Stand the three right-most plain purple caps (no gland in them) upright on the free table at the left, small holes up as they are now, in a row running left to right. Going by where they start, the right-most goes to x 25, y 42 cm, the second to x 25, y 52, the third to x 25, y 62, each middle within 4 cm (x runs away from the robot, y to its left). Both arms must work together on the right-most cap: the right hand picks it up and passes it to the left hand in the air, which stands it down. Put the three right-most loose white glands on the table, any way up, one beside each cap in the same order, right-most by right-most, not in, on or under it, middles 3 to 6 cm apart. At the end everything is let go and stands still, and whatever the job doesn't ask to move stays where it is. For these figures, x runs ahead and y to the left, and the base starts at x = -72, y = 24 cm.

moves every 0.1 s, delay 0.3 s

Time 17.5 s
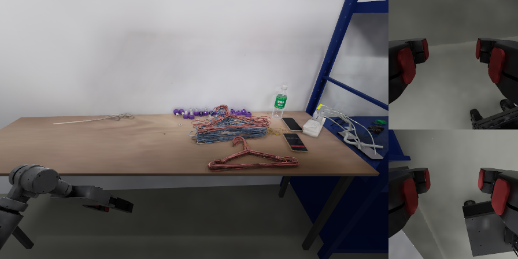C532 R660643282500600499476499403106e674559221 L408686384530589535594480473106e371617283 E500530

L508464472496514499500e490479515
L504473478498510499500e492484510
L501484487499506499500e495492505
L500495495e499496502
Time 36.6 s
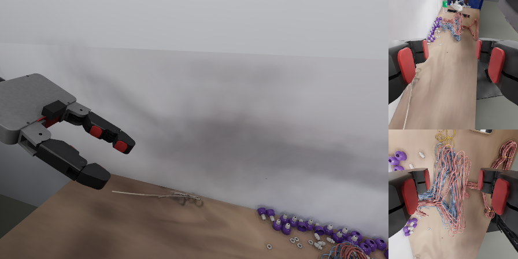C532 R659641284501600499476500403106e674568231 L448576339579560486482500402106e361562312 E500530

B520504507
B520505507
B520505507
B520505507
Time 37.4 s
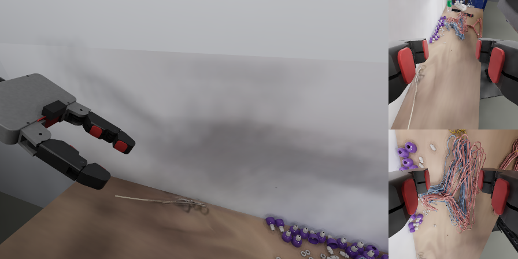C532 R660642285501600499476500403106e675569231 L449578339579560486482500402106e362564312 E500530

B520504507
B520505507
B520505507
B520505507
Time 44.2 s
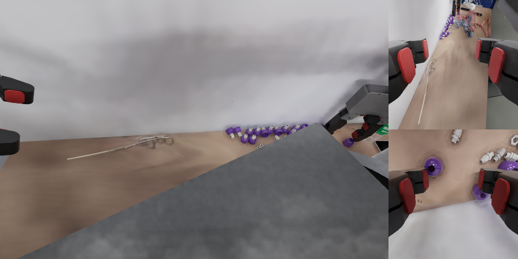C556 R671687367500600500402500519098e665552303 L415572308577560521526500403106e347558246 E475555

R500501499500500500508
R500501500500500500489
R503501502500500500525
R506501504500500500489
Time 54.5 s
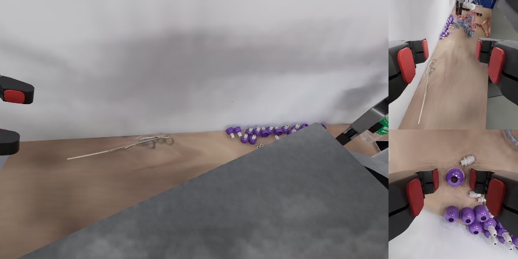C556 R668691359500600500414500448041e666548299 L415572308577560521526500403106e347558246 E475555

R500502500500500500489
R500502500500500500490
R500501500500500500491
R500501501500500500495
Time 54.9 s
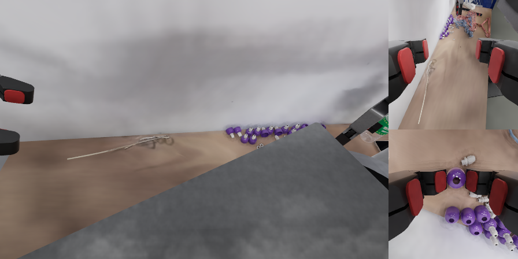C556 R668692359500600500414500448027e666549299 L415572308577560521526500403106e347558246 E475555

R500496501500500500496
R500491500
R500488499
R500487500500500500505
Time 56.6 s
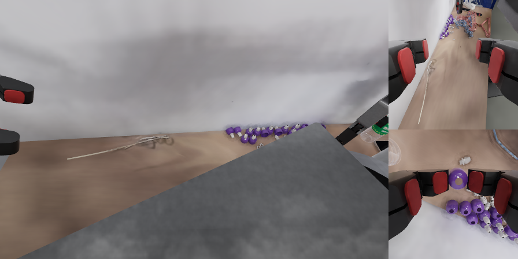C556 R666681359500600499414499449008e667548296 L415572308577560521526500403106e347558246 E475555

R459470503499502499500e500508507
R464466501500503497500e500509508
R471462502502504495500e500511508
R480460502504506494500e500512508
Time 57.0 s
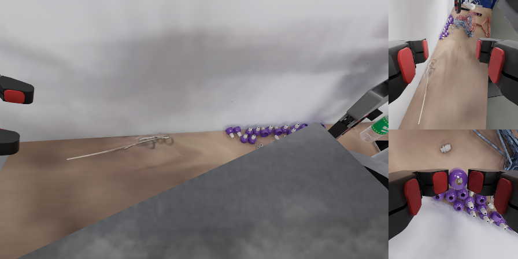C556 R649671360499600496413497452008e666550298 L415572308577560521526500403106e347558246 E475555

R488460505506507493500e499512508
R495460507509508493500e499512508
R500463508510509493500e499511506
R505465509510509494500e499510507
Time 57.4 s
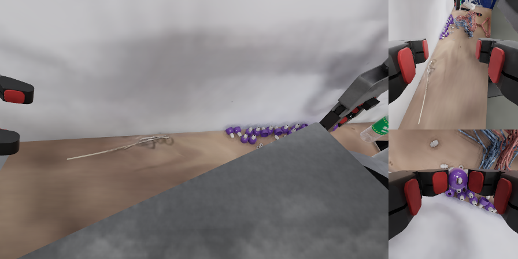C556 R640654361507600501409507459008e666555302 L414572308577560521526500403106e347558246 E475555

R506471508509508496500e500508506
R505478506508507498500e500506503
R504487503505504498500e500505503
R501495502e500504504
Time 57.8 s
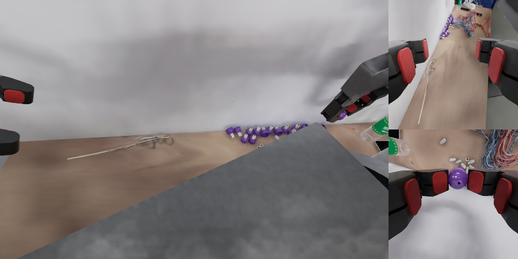C556 R641641364516598513406519473008e665559304 L414572308577560521526500403106e347558246 E475555

hold
hold
hold
hold
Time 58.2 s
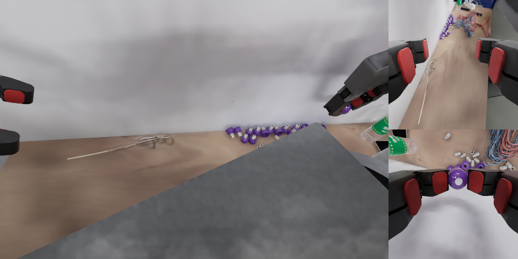C556 R642637366519597518405522477007e665560305 L414572308577560521526500403106e347558246 E475555

R496501502e499501503
R484505505499498502500e496504512
R467511510499496503500e491508522
R450517512498495504500e486512533
R436523510497493506500e479517541
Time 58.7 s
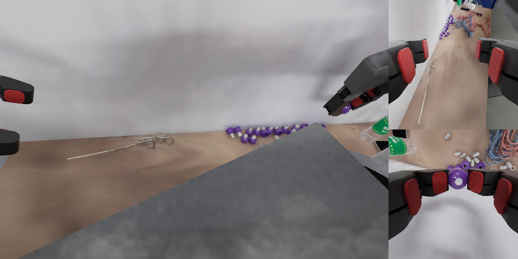C556 R640638366518597518405522476007e664561308 L415572308577560521526500403106e347558246 E475555

R423525506496492507500e473523544
R412529497495492508500e465527546
R405529489494492510500e459531543
R402528478493492510500e454534538
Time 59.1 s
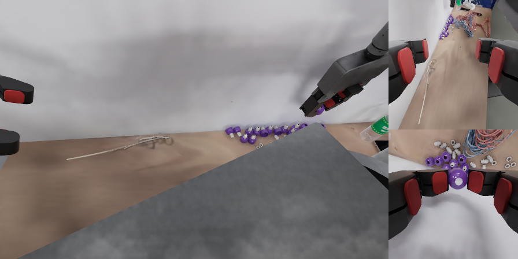C556 R614646370509599515406513467007e655568322 L414572308577560521526500403106e347558246 E475555

R402524468492492510500e450534533
R407520461492493510500e449534526
R415516456491494510500e451532518
R426511455492494508500e454528512
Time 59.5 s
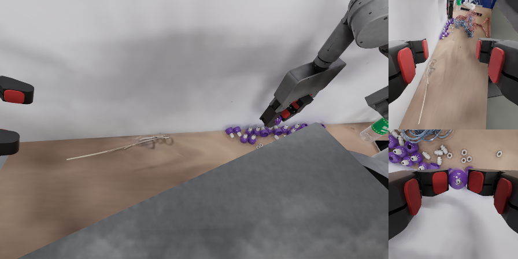C556 R579656364495600507409499458007e640579336 L414572308577560521526500404106e347558246 E475555

R440506459493495507500e460523508
R456503468494497505500e471517503
R474501479496498503500e482510502
R490500492e493504500
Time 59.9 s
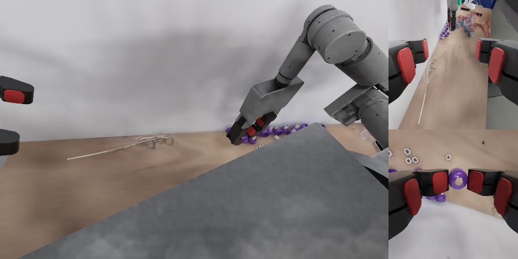C556 R543663344481598492415480451007e621591344 L414572308577560521526500404106e347558246 E475555

R498500499
hold
hold
hold
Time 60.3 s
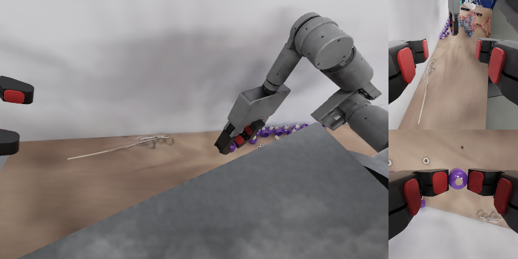C556 R536663339479597489417476450007e613595345 L414572308577560521526500403106e347558246 E475555

R489501499500502501500e494500502
R461502497498506502500e477501506
R429504493496511504500e458500510
R409504488496513506500e446499510
R407503486497513506500e443497507
R421502486498511504500e449495504
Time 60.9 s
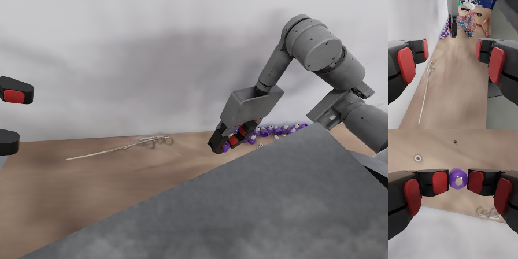C556 R522664338475596488413472460007e605595346 L414572308577560521526500403106e347558246 E475555

R449500490500507503500e466495502
R479500496e486498500
R496500500
hold
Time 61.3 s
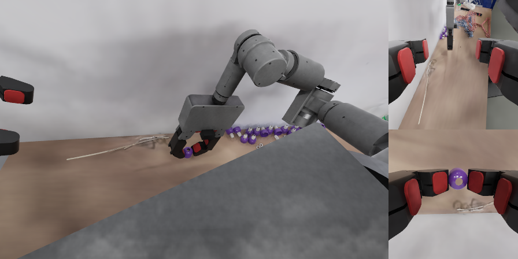C556 R489665332467594489410465475007e588594349 L414572307577560521526500404106e347558246 E475555

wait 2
L502508506499499500500e501504502
L510530521497497501500e505516506
L520560537494496502500e511531510
L533588547493496504500e518545513
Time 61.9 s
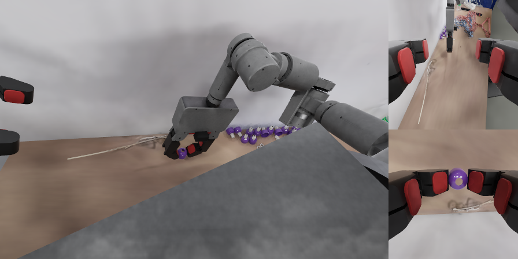C556 R489665332466594490410465475007e585594349 L414572308577560521526499404106e347559246 E475555

L547609547494496505500e524557511
L561618539497498504500e530565506
L575615527501501503500e536568500
L587600513504504501500e540565495
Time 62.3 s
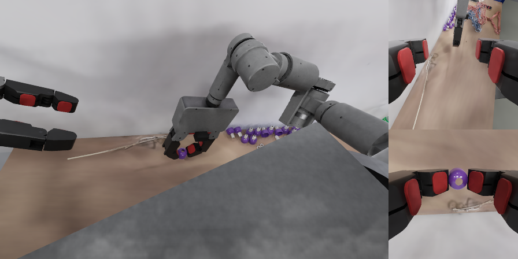C556 R489665332466594490410465475007e585594349 L427606326573566520533492406106e355576250 E475555

L593577501507506498500e540557490
L589552494508506496500e537547487
L573530492507504496500e530535488
L545514494505502497500e519521491
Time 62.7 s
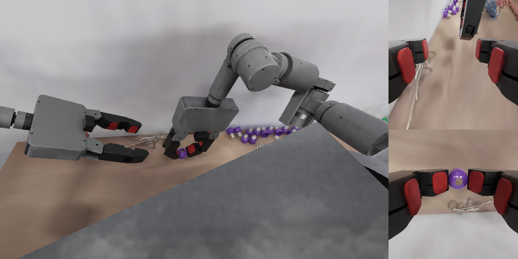C556 R489665332466594490410465475007e585594349 L461648333572566520529498404106e368600249 E475555

L518504498e507508496
L504501500
hold
hold
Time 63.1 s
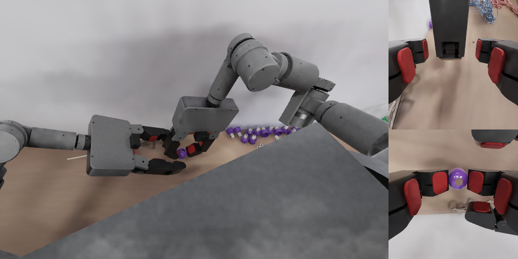C556 R489665332466594490410465475007e585594349 L483655330576561521524503403106e378611246 E475555

hold
L502502500
L503504501
L504504502
L503503501
L503503500
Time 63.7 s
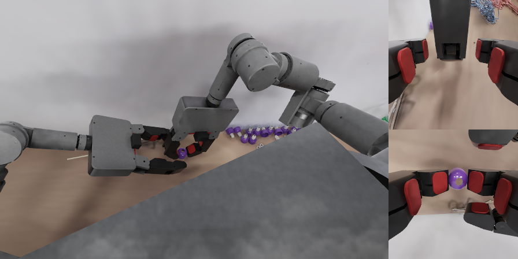C556 R489665332466594490410465475007e585594349 L483656330576561522525504403106e378612245 E475555

L503504501
L503504501
L502503501
L502502501
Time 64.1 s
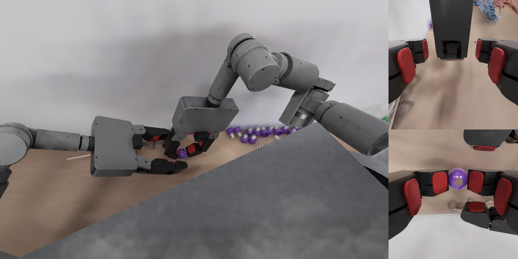C556 R489665332466594490410465475007e585594349 L484657331576561522525504403106e379612245 E475555

L503502501
L503503501
L503503500
L502503500
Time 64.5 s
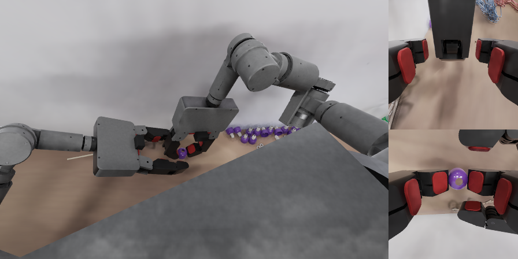C556 R489665332466594490410465475007e585594349 L485658331576561522525504403106e379612245 E475555

L502503501
L502503501
L503502501
L503502501
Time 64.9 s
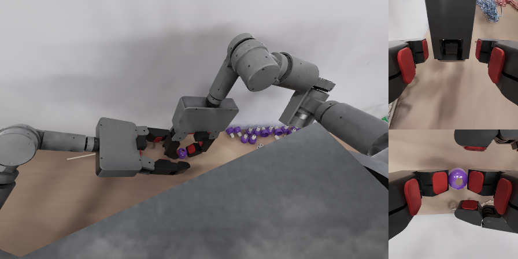C556 R489665332466594490410465475007e585594349 L486660332576561522525504403106e380613245 E475555

L502502500
L501501500500500500460
L500500500500500500460
L500500500500500500460
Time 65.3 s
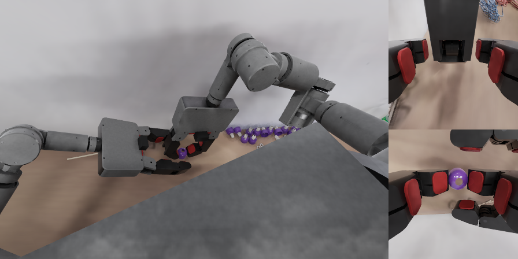C556 R489665332466594490410465475007e585594349 L487661332576561522525504403106e381613246 E475555

L500500500500500500460
L500500500500500500472
hold
L500500500500500500491
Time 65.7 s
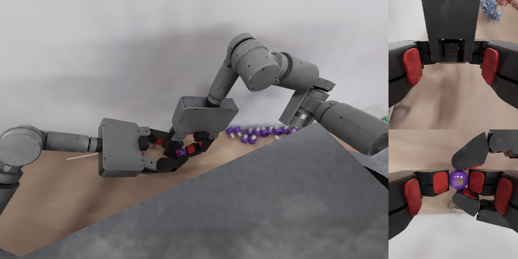C556 R488664332466593490410464475007e585594349 L487661331576562522525504403014e381613246 E475555

L500500500500500500490
L500500500500500500490
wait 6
R500500500500500500540
R500500500500500500540
R500500500500500500540
R500500499499500500540
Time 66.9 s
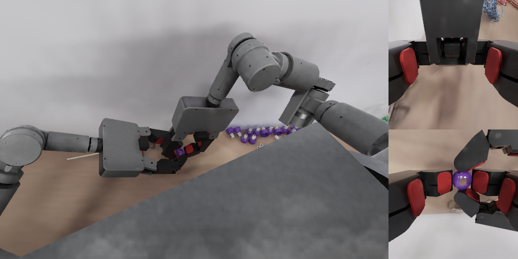C556 R488664332466593490410464474027e585594349 L487661331576562522525504403019e381613246 E475555

R501501500500500499540
R499500499500500500526
R499499500500500500513
hold
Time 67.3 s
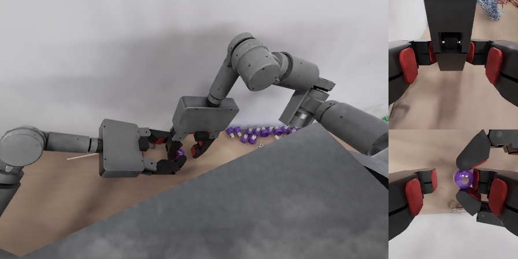C556 R489665333467594490410465475096e585594349 L487662331575562521525503403017e381613245 E475555

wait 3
R501496500
R503493500
R504489501e495506496
R505487502e492508495
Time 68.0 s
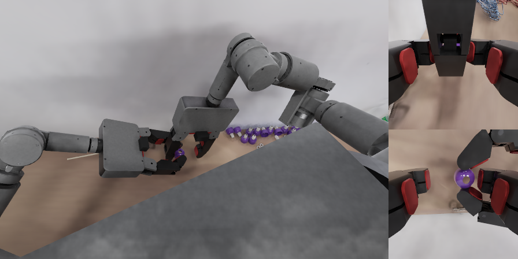C556 R489665333467594491409466475106e585594349 L487662331576562521525503403016e381613245 E475555

R502492500
R503492500
R504488501
R503492501e492508494
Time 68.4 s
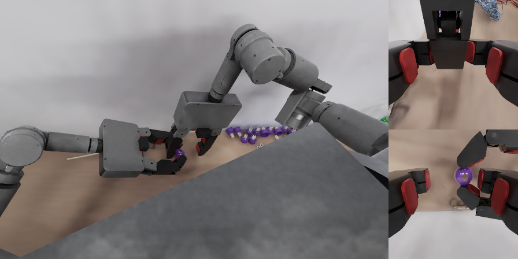C556 R491660333467594491409466476106e583595348 L487662331576562521525503403016e381613245 E475555

R503492501e489511493
R504489500
R503493500
R502492501
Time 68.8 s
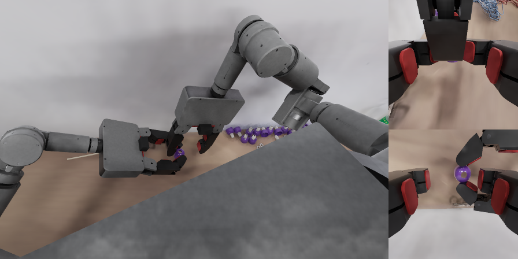C556 R492657333467594491409466476106e581595348 L487662331576562521525503403016e381613245 E475555

R504488501e490503497
R503491501e489507494
R502492501
R503489501
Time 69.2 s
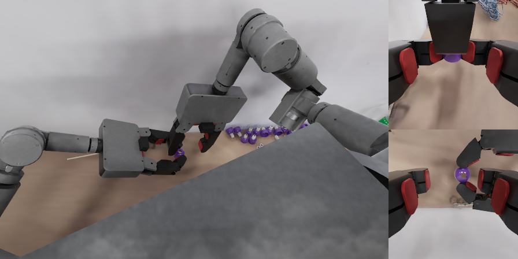C556 R494653334467594491409466475106e579595347 L487662331576562521525503403015e381613245 E475555

R503492501
R503492501e491503496
R504489501e489502496
R502492500
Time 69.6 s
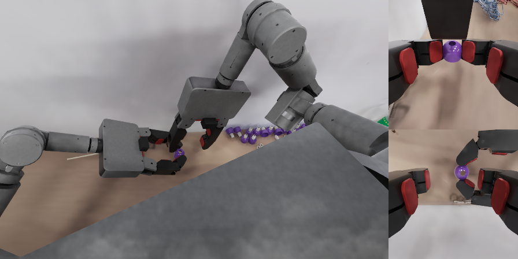C556 R495649335467594491409466475106e576596347 L487662331576562521525503403015e381613245 E475555

R501497500
hold
hold
hold
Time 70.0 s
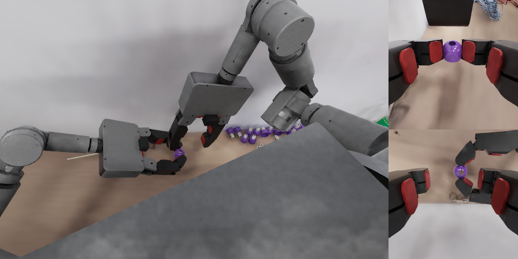C556 R496646335467594491410466475106e573596346 L487662331576562521525503403015e381614245 E475555

L505502499500500499495e502502498
L517508494501501495495e506510490
L532515487502501491495e511521478
L545521480503500487495e516530467
L552524476504499485495e521533456
L553525473505496485495e524533449
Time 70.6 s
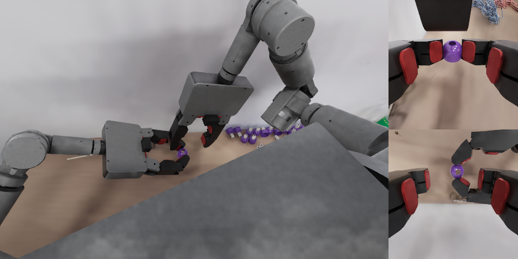C556 R496646335467594491410466475106e573596346 L494664330580556523525504403015e384618240 E475555

L549525472504493486495e526530444
L543524471503491488496e527524443
L536522473503491491496e526517446
L527522475502491494496e523511453
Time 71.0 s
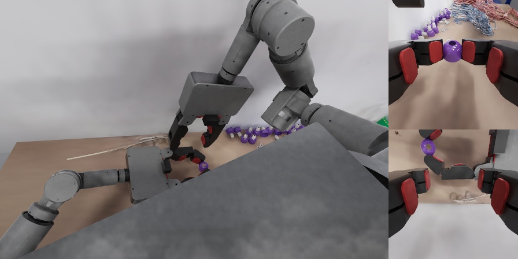C556 R496646335467594491409466475106e573596346 L513672321588539528528505404015e392629225 E475555

L519518480501492496496e518506463
L510511487500495498496e511503477
L503504495e505501491
hold
